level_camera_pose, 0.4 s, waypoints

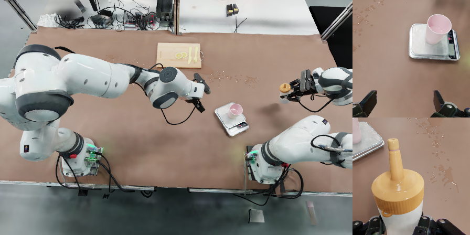R 658 886 564, -49 83 26, 25 -15 96, 43. L 136 832 459, 45 88 15, 46 -9 -88, 85. Camera 1026, 1 91 41, 100 -2 0
R664721391451583526525485596043 L534708365545588515546491412085

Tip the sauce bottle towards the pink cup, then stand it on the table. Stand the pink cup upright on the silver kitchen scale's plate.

R682718400433554551557494582003
